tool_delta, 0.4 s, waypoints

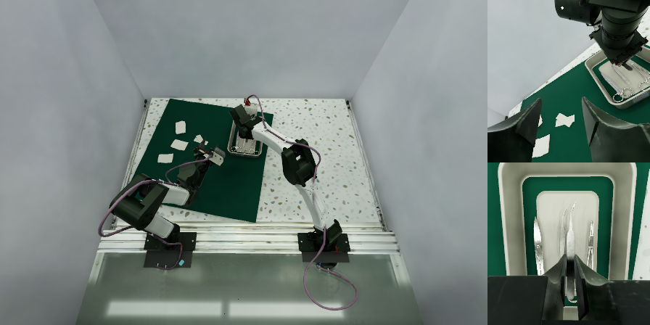R 22 911 667, 9 74 66, 99 0 -14, 10. L -135 784 529, 37 -12 92, 79 55 -25, 53. Camera 962, 0 87 49, 100 0 0

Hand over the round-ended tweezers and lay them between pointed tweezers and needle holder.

R478502523497496499515 L500500500500500500501
